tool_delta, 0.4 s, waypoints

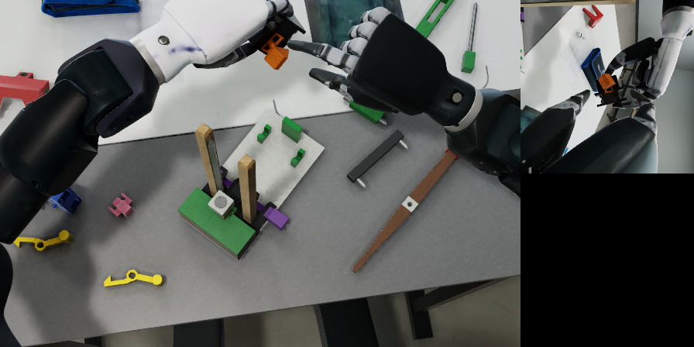R 53 721 332, -79 44 43, -42 -90 15, 54, tips 20 84 175, 23 155 191, 2 93 123, -16 98 125, -34 101 121. L 9 739 377, 52 81 26, 69 -58 43, 50, tips 12 84 171, 14 151 182, 20 94 118, 37 92 111, 53 94 119. Camera 1018, 0 96 27, 100 0 0

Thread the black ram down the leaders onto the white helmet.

R509447467492511530504t500501500i500500500r500500500 L500501488499494492451i500500500
